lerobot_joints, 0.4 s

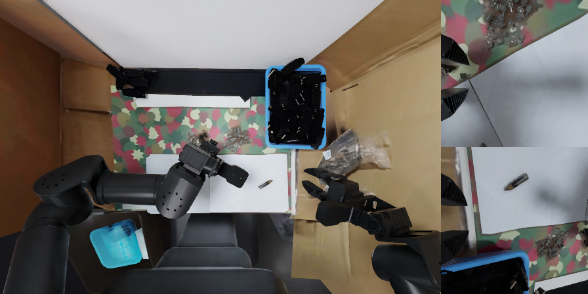R joints 68 -45 -37 -139 13 6 56, 210 -312 102, 27 40 -88, 96 -8 26, 31. L joints -46 23 -91 -116 -54 62 -95, 281 -2 33, 1 -1 -100, -87 50 -1, 30. Camera 323 -52 801, -3 1 -100, -1 -100 -1
{"right_j1.pos": 68.0, "right_j2.pos": -45.2, "right_j3.pos": -37.1, "right_j4.pos": -139.3, "right_j5.pos": 13.1, "right_j6.pos": 5.8, "right_j7.pos": 55.6, "right_grip.pos": 33, "left_j1.pos": -45.7, "left_j2.pos": 22.9, "left_j3.pos": -91.1, "left_j4.pos": -116.1, "left_j5.pos": -54.4, "left_j6.pos": 62.4, "left_j7.pos": -94.8, "left_grip.pos": 31}

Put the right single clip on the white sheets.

{"right_j1.pos": 68.0, "right_j2.pos": -45.2, "right_j3.pos": -37.1, "right_j4.pos": -139.3, "right_j5.pos": 13.1, "right_j6.pos": 5.8, "right_j7.pos": 55.6, "right_grip.pos": 34, "left_j1.pos": -45.5, "left_j2.pos": 22.0, "left_j3.pos": -92.9, "left_j4.pos": -113.6, "left_j5.pos": -51.0, "left_j6.pos": 62.9, "left_j7.pos": -90.3, "left_grip.pos": 23}
